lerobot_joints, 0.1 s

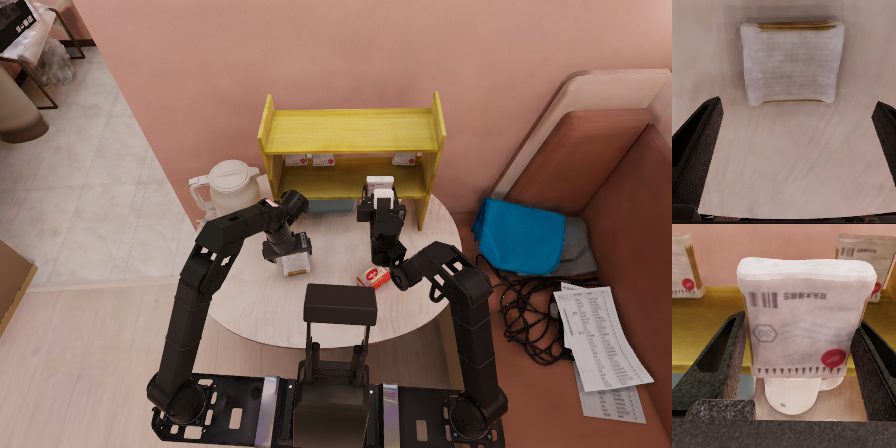R joints 37 116 -48 -73 -34 -3, 467 -115 224, 100 3 -1, 3 -100 0, 62. L joints -30 123 -93 45 -2 -44, 355 110 70, 15 -10 -98, 22 -97 13, 94. Camera -182 -47 1010, 57 4 -82, 4 -100 -2
{"right_j1.pos": 36.8, "right_j2.pos": 116.0, "right_j3.pos": -47.9, "right_j4.pos": -73.1, "right_j5.pos": -34.2, "right_j6.pos": -2.6, "right_grip.pos": 63, "left_j1.pos": -29.8, "left_j2.pos": 123.4, "left_j3.pos": -92.8, "left_j4.pos": 45.2, "left_j5.pos": -1.6, "left_j6.pos": -43.9, "left_grip.pos": 94}

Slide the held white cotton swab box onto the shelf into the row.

{"right_j1.pos": 34.4, "right_j2.pos": 119.8, "right_j3.pos": -54.5, "right_j4.pos": -70.5, "right_j5.pos": -31.8, "right_j6.pos": -2.6, "right_grip.pos": 21, "left_j1.pos": -29.7, "left_j2.pos": 126.6, "left_j3.pos": -98.3, "left_j4.pos": 49.9, "left_j5.pos": -1.3, "left_j6.pos": -43.8, "left_grip.pos": 100}
